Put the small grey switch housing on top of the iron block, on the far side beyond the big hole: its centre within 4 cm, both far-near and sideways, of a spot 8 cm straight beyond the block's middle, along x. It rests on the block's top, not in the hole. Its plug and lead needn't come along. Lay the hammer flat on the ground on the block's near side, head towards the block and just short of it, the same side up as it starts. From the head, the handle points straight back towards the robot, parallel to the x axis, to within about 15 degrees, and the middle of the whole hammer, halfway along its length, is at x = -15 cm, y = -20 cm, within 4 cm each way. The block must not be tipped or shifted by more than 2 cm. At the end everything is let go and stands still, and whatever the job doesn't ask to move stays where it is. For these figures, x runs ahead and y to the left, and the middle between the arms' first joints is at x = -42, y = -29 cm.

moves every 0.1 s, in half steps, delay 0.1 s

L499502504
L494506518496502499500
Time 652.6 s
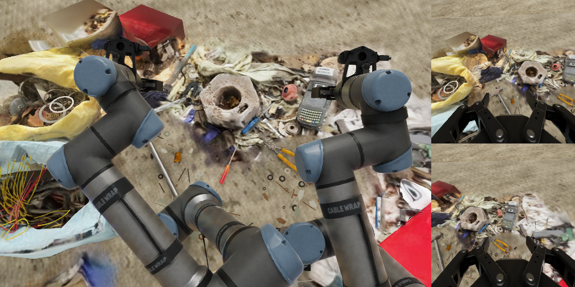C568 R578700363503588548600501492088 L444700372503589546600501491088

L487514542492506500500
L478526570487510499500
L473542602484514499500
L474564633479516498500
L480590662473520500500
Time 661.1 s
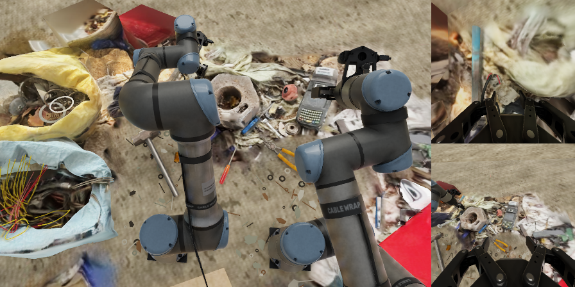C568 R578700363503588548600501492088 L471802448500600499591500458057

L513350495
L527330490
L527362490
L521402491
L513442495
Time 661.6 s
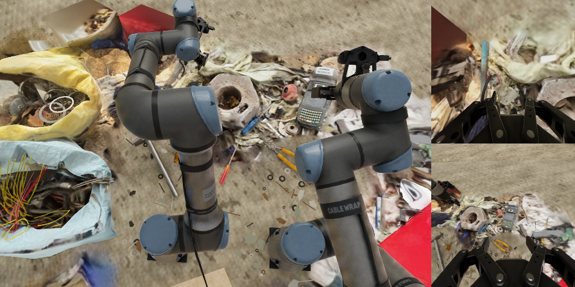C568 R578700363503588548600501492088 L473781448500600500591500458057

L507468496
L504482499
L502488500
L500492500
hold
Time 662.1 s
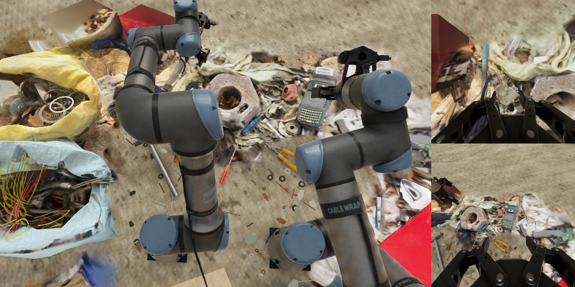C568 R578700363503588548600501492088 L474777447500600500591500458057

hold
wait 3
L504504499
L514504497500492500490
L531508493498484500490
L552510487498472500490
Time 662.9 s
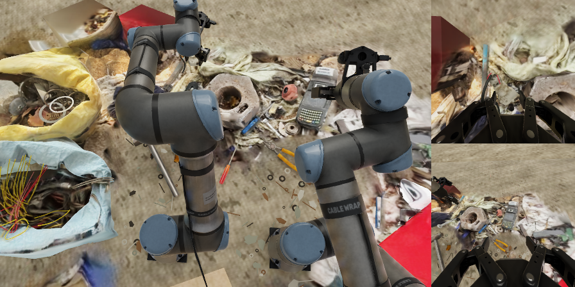C568 R578700363503588548600501492088 L475777447500600500591500459057

L571512480498460500490
L589516475498450500490
L601518468500442500490
L611518464500436500490
L616518458500432500490
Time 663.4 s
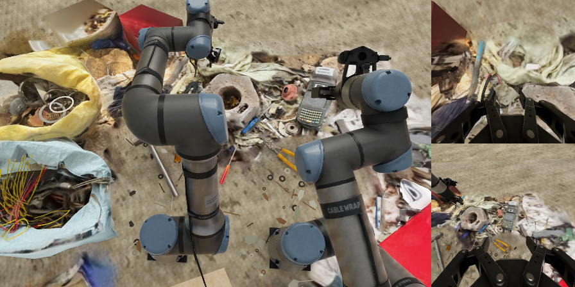C568 R578700363503588548600501492088 L487779444500600500598500482057

L619516454500430500490
L617516452500432500490
L612514451500434500490
L602514453500440500490
L589512456500446500490
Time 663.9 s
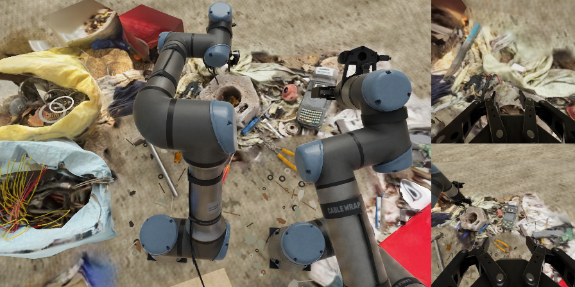C568 R578700363503588548600501492088 L504781437500600500598500518057

L574510463500456500490
L553508472500466500490
L535506480498478500490
L520504488498488500490
L511502494498494500490
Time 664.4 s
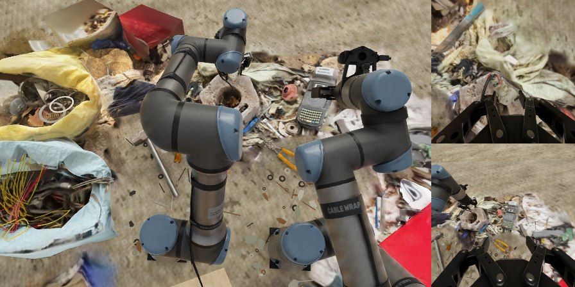C568 R578700363503588548600501492088 L513782433500600500593500536057

L505502495
hold
hold
L500504500
L500506500
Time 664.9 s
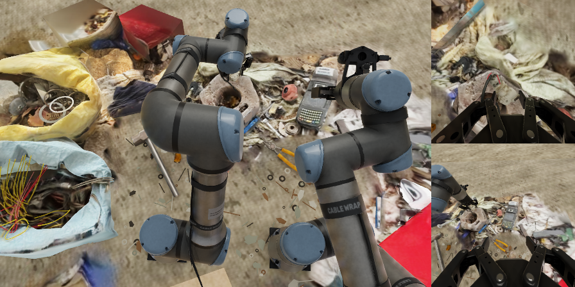C568 R578700363503588548600501492088 L514782432500600499593500537057

L500508500
L500508500
L500508500
L500510500
L500510500
L500512500
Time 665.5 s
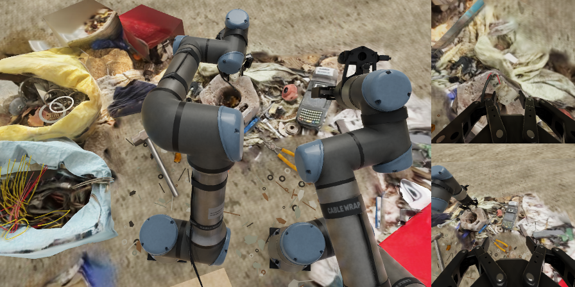C568 R578700363503588548600501492088 L514783432500600499593500537057

L500510500
L498510498
L498510498
L498510498
L498508500
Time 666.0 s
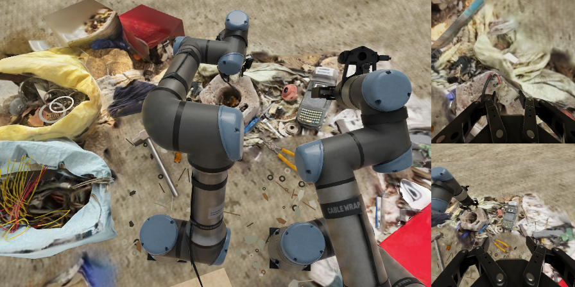C568 R578700363503588548600501492088 L514785432500600499593500537057

L498506500
L500504500
hold
L500500500
hold
L500498498
hold
L500498498500500500514
L500498498500500500513
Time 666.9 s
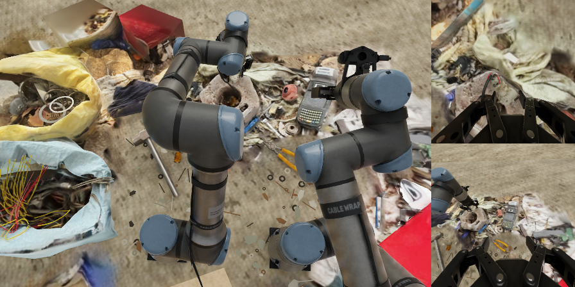C568 R578700363503588548600501492088 L514785432500600499593500537057

L500498498500500500513
L500496498500500500513
L500480498500500500513
L500462500
L499436494500500500493
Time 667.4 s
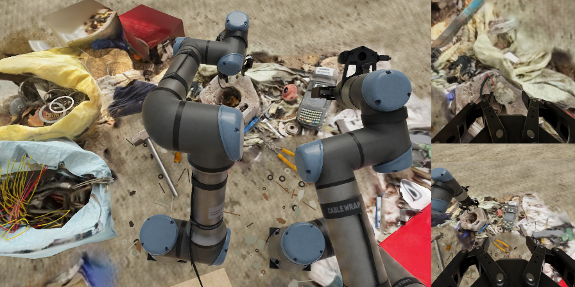C568 R578700363503588548600501492088 L514784432500600499593500537070

L500416490500500500493
L498402472500500500474
L497392456500500500474
L497414460502500500477
L498440470502500500481
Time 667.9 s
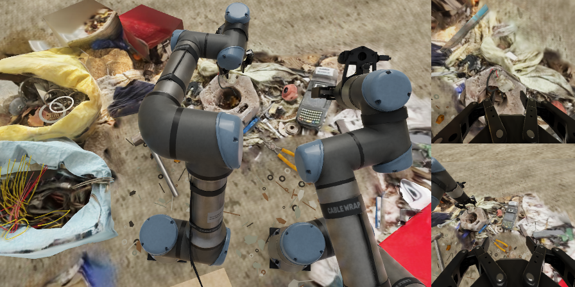C568 R578700363503588548600501492088 L514771428500600499593500537057

L500466482500500500488
L500484490
L501492496
L500496500
hold
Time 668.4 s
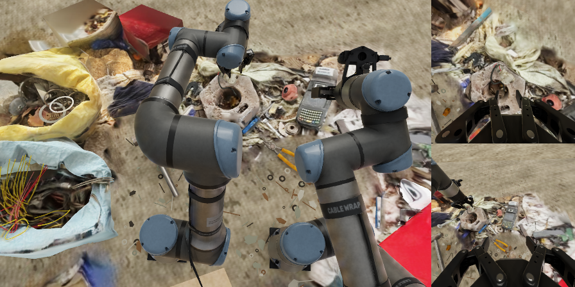C568 R578700363503588548600501492088 L513767425500600499593500537044

hold
hold
hold
hold
hold
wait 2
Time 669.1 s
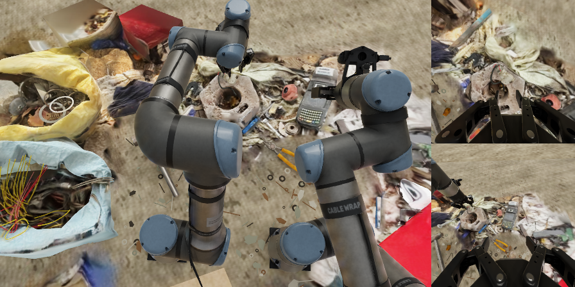C568 R578700363503588548600501492088 L513766426500600499593500537044

hold
L483502496
L436506489
L367512474500496500500
L292518449
L229528413502492500500
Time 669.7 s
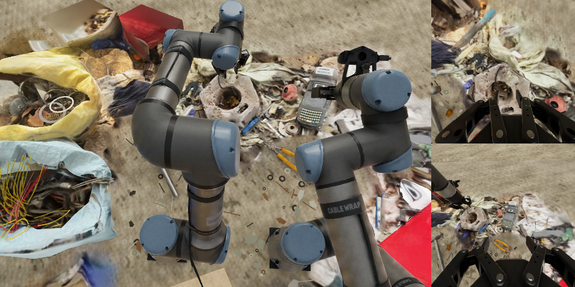C568 R578700363503588548600501492088 L504768425500600499593500538044

L274524422502494500500
L250536386502492500500
L320528408502494500500
L295540368500492500500
L285552330500492500500
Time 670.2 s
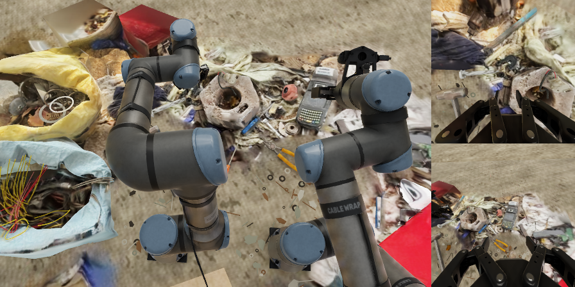C568 R578700363503588548600501492088 L468773411500600499591500541044

L329544355500492500500
L331556326500492500500
L351564311502492500500
L367570302502492502500
L392568315502492502500
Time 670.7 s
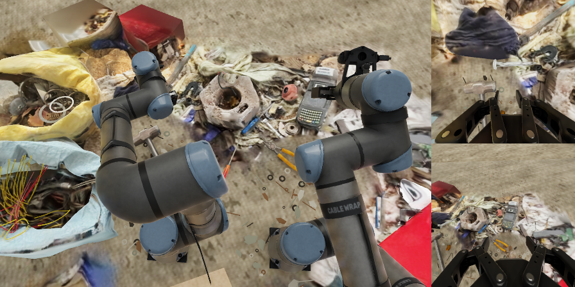C568 R578700363503588548600501492088 L441781385501600499589500545044

L427554352
L456536399
L477522440
L489510468
L495504485
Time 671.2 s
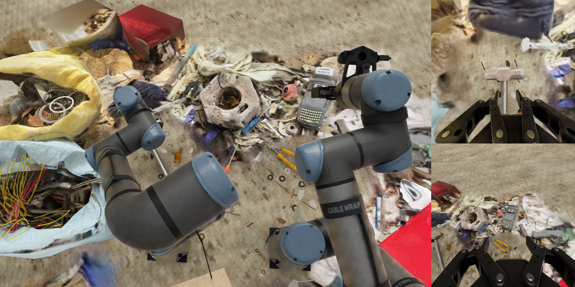C568 R578700363503588548600501492088 L432788368500600500588500547044

L498502492
hold
hold
hold
hold
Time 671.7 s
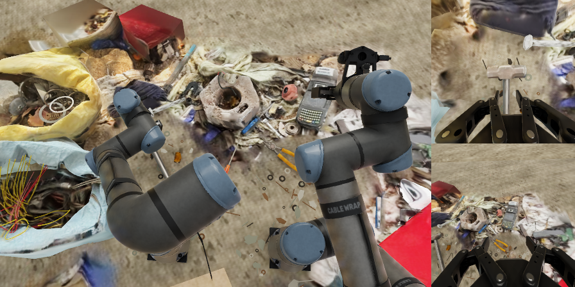C568 R578700363503588548600501492088 L431788367500600500588500547044

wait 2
L500510500
L500520498
L499528496
L499534496
L499530496
L500530498
L500528498
